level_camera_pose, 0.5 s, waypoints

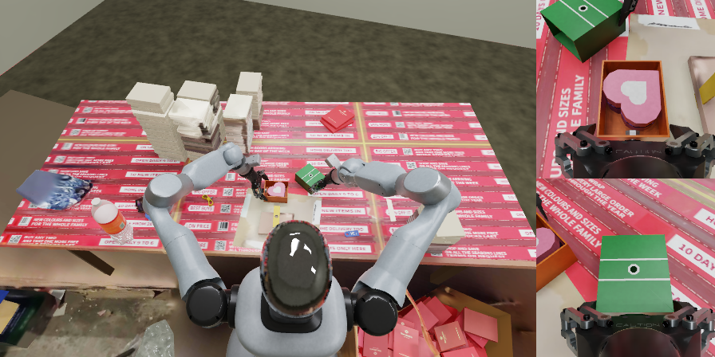R 205 1165 762, -33 86 38, 76 0 65, 100. L -19 1166 723, 50 87 -5, -9 0 -100, 101. Camera 1192, -1 83 56, 100 2 0
R551791441467586538576500565100 L495791431550587495491500400101

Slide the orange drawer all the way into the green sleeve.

R550793441467586538576500565101 L496792431550587496492500400101
